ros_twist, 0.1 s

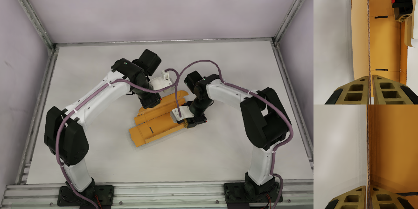R 262 -80 41, -23 37 -90, 91 41 -6, 1. L 303 45 166, 12 -30 -95, -91 -41 2, 1. Camera -141 21 943, 49 2 -87, -1 -100 -3

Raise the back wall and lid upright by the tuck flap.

right_twist: {linear: {x: 0.002, y: -0.001, z: -0.004}, angular: {x: 0.00, y: 0.00, z: 0.00}}
right_gripper: {position: 0.000}
left_twist: {linear: {x: -0.043, y: -0.017, z: -0.006}, angular: {x: 0.01, y: 0.04, z: 0.04}}
left_gripper: {position: 0.000}
